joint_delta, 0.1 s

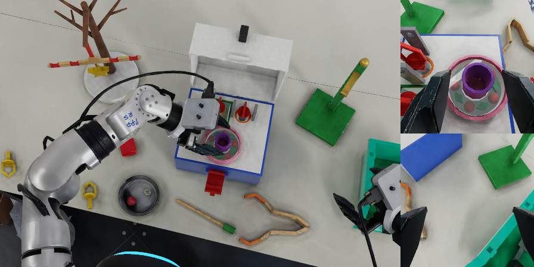R joints -15 -74 -14 15 35 27 70, 287 -294 140, 56 54 -63, 68 -73 -2, 81. L joints -89 37 -72 31 -54 15 -53, 332 -45 130, -4 -82 -57, -100 3 2, 49. Camera 74 -52 946, 30 6 -95, 18 -98 0

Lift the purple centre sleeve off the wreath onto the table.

R500500500500500500500501 L508493495504505496507497
